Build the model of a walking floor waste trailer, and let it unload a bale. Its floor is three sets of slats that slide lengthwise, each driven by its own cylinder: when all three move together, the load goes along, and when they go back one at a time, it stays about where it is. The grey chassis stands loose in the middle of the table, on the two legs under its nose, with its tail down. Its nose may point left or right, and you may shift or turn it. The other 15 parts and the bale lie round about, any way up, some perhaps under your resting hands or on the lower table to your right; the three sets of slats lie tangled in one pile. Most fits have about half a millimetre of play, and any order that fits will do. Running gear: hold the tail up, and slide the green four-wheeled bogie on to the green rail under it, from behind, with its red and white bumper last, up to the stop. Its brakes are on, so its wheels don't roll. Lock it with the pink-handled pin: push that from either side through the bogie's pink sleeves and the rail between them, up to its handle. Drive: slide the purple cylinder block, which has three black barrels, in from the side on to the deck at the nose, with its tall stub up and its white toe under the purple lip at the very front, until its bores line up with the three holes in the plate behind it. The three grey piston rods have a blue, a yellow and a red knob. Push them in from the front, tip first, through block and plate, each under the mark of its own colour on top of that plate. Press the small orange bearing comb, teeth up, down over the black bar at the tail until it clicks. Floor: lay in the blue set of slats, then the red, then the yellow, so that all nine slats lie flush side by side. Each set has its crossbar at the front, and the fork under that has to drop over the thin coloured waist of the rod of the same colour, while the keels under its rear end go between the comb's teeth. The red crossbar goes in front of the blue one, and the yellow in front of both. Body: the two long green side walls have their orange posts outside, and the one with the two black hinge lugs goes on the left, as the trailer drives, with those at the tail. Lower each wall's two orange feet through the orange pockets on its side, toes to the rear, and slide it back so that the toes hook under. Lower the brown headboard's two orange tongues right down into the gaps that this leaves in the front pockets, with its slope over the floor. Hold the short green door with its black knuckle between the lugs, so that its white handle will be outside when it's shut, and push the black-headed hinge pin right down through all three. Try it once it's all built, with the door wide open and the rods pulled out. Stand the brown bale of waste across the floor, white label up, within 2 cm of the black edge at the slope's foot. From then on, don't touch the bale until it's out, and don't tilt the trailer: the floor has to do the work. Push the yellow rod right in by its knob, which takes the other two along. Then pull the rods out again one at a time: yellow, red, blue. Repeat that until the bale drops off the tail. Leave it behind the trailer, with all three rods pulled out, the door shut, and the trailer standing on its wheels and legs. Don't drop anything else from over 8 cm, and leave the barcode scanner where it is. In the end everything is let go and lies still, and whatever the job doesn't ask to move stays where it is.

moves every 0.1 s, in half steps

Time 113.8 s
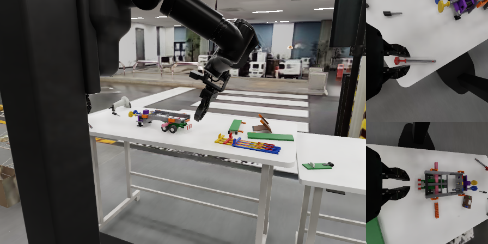C516 R517585561465591521550500586020e539499467 L359591608511598485419501442028e328500547

L506544499496502498500
L508552493
L504546495
L501532497
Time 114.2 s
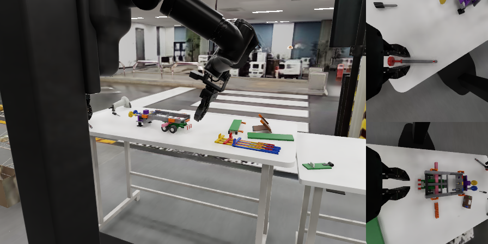C516 R517585561465591521550500586020e539499467 L360600607512598483418500442028e334502550

L502520496
L500508500500498500471
L500504500500500500471
L502502499500500500479
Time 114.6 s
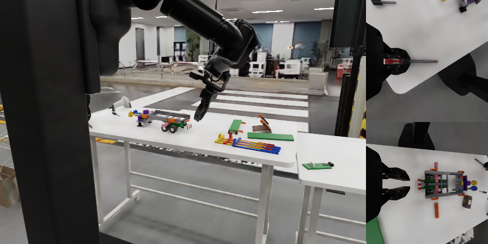C516 R517585561465591521550500586020e539499467 L360602607512598483419500442011e336503550

L501502497500500500489
L502502499500500500489
L502502499500500500489
L502496499
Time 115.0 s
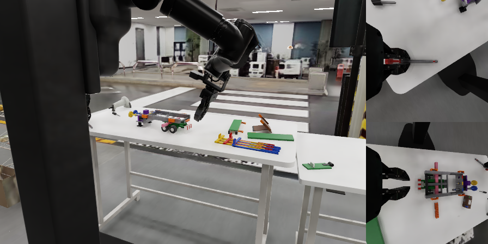C516 R517585561465591521550500586020e539499467 L360602607512598484419500442011e335502550

L502490499
L500470500
L498454501
L499448503
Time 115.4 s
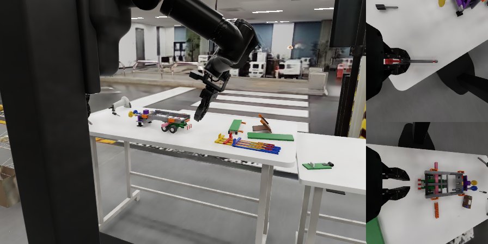C516 R517585561465591521550500586020e539499467 L360596607512598483419500442011e331501548

L501450502
L501470502
L501490502
hold
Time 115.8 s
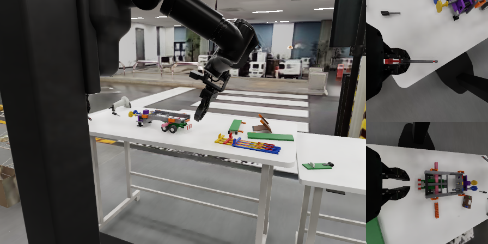C516 R517585561465591521550500586020e539499467 L360591607512598484419500442011e328500547

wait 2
L522482506504496495490
L543466509508492490490
L571472518520482479490
L595488522528474469490
